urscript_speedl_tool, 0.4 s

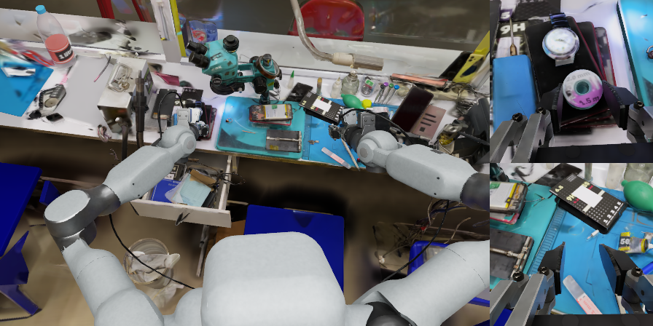R 302 1000 703, -11 70 70, 99 0 15, 38. L -169 1092 769, 7 74 67, 99 0 -11, 40. Camera 1127, 0 87 49, 100 0 0

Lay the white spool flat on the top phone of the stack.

speedl(in_tool([0.000, 0.000, 0.000, 0.00, 0.00, 0.00]), a=5) # right
rq_move(159) # right
speedl(in_tool([-0.001, 0.000, 0.002, 0.00, 0.00, 0.00]), a=5) # left
rq_move(255) # left
